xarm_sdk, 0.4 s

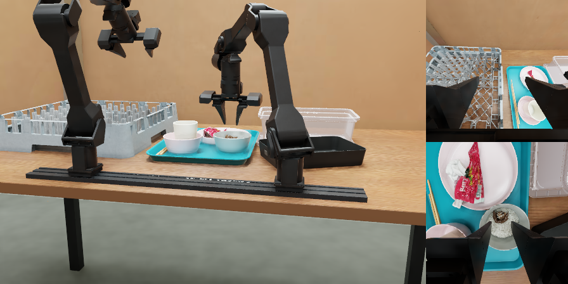R 359 -54 91, 15 1 -99, -4 -100 -2, 35. L 347 241 294, 76 -2 -65, -1 -100 2, 86. Camera -877 -260 319, 95 20 -23, 21 -98 0
right.set_servo_cartesian([359.5, -54.2, 91.5, -179.0, -8.6, -2.3])
right.set_gripper_position(341)
left.set_servo_cartesian([347.2, 241.2, 293.9, 178.0, -49.2, 0.8])
left.set_gripper_position(850)

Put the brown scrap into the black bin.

right.set_servo_cartesian([363.5, -53.1, 65.4, -178.0, -10.1, -3.5])
right.set_gripper_position(434)
